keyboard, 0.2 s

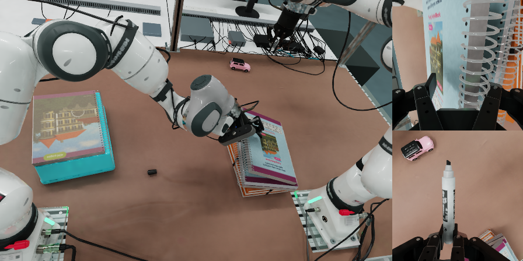R 449 563 933, -5 100 -8, 84 1 -54, 16. L 352 710 541, 72 70 -1, -70 72 -4, 64. Camera 865, 15 78 61, 98 -18 0

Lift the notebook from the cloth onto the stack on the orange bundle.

R> x16 L> d1 f6 x1
